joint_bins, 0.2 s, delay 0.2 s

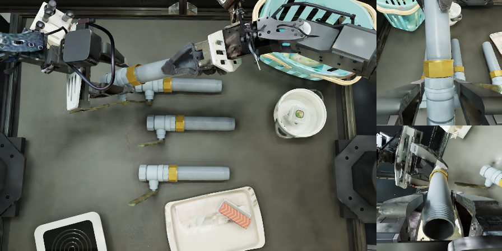R joints -35 4 19 72 34 -18, 195 15 231, -5 88 -47, 33 -43 -84, 33. L joints 43 -11 38 -64 39 91, 193 103 181, -1 -80 -60, -100 0 1, 38. Camera 15 -5 734, 15 -2 -99, 1 -100 2

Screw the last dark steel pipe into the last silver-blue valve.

128 127 128 126 128 207 0 128 128 128 128 128 128 0
